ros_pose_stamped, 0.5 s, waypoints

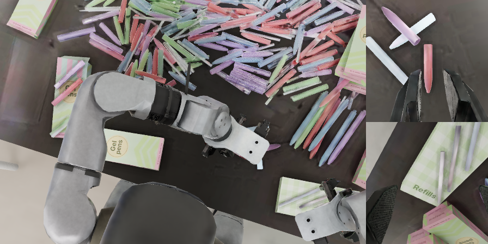R 159 -285 73, 3 -6 -100, 77 64 -2, 82. L 212 -72 44, -10 -39 -92, -98 22 2, 21. Camera 92 -3 951, 15 5 -99, 32 -95 0
right_pose: {position: {x: 0.1591, y: -0.2851, z: 0.0725}, orientation: {x: 0.425, y: 0.905, z: -0.021, w: 0.025}}
right_gripper: {position: 0.0822}
left_pose: {position: {x: 0.2118, y: -0.0724, z: 0.0441}, orientation: {x: 0.612, y: -0.764, z: 0.122, w: 0.166}}
left_gripper: {position: 0.0214}

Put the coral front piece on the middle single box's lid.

right_pose: {position: {x: 0.1594, y: -0.2852, z: 0.0727}, orientation: {x: 0.425, y: 0.905, z: -0.021, w: 0.025}}
right_gripper: {position: 0.0821}
left_pose: {position: {x: 0.2119, y: -0.0763, z: 0.0148}, orientation: {x: 0.610, y: -0.765, z: 0.125, w: 0.164}}
left_gripper: {position: 0.0220}
